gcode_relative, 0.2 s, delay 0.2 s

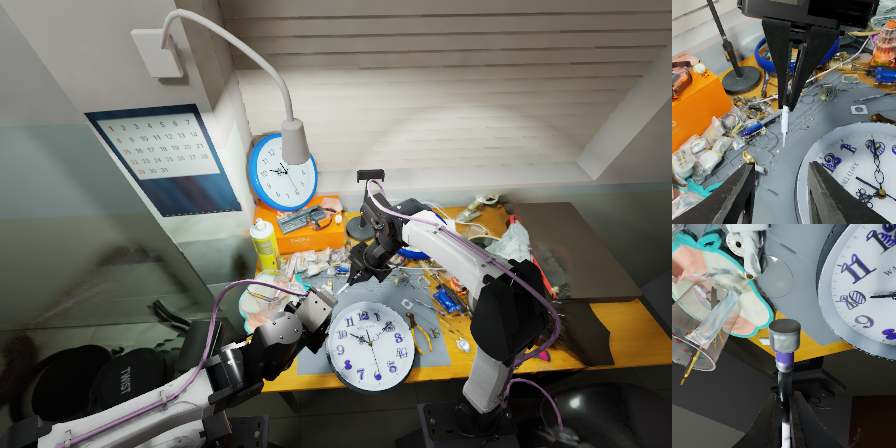R 287 -35 184, -16 54 -83, -71 -65 -29, 4. L 211 33 220, 73 -58 -37, -66 -73 -16, 27. Camera -66 27 822, 65 -4 -76, -6 -100 0

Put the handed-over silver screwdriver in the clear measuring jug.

T1 G91 G1 X0.0 Y0.0 Z0.0 A0.0 B0.0 C0.0 S0.0
T2 G91 G1 X8.8 Y-7.4 Z-6.0 A0.3 B0.4 C0.0 S28.1
